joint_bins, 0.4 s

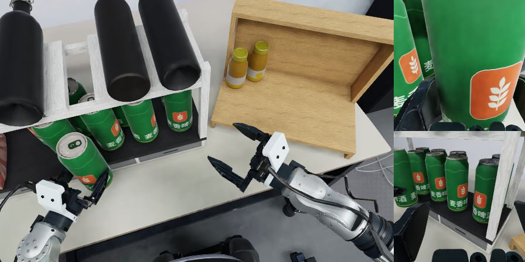R joints -12 -73 11 -38 74 10 2, 293 -85 219, 71 70 -3, 70 -71 0, 85. L joints -1 30 28 -28 -31 39 -38, 316 196 144, 89 -46 -7, -46 -89 2, 65. Camera 64 9 681, 49 -8 -87, -16 -99 0

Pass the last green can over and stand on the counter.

129 128 128 128 130 127 128 255 125 130 144 143 132 126 139 153
